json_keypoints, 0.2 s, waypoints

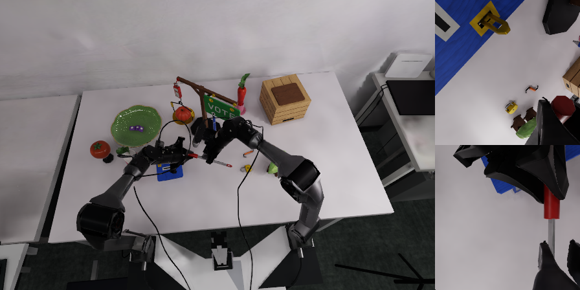R 297 35 176, 3 48 -88, 95 -30 -13, 19. L 316 104 145, 37 -56 -74, 71 -34 62, 15. Camera -148 1 1034, 49 -1 -87, -7 -100 -3
{"right": {"points": [292.4, -22.3, 281.3, 278.1, 40.8, 178.3, 315.0, 29.0, 173.4]}, "left": {"points": [271.9, 171.2, 234.0, 329.0, 97.7, 156.3, 304.0, 109.5, 134.7]}}

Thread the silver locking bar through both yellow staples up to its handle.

{"right": {"points": [292.9, -31.4, 292.4, 279.5, 30.8, 188.8, 316.6, 18.6, 184.1]}, "left": {"points": [273.0, 171.0, 235.5, 324.9, 99.5, 153.7, 310.7, 106.1, 141.3]}}
